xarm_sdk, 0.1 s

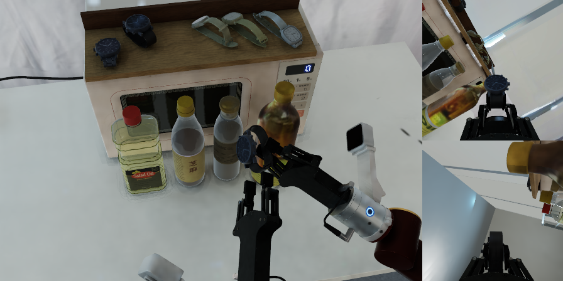R 493 -67 271, 48 74 47, 29 36 -88, 23. L 436 -38 266, 95 -27 18, -28 -39 88, 40. Camera 110 90 833, 59 -11 -80, -18 -98 0
right.set_servo_cartesian([492.7, -66.7, 271.4, -62.2, -2.4, -34.3])
right.set_gripper_position(273)
left.set_servo_cartesian([436.1, -38.3, 265.5, 78.3, -26.7, 79.2])
left.set_gripper_position(474)

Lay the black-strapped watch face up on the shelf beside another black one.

right.set_servo_cartesian([492.9, -66.9, 271.2, -62.2, -2.5, -34.2])
right.set_gripper_position(0)
left.set_servo_cartesian([443.0, -40.6, 266.5, 78.3, -26.8, 79.2])
left.set_gripper_position(477)
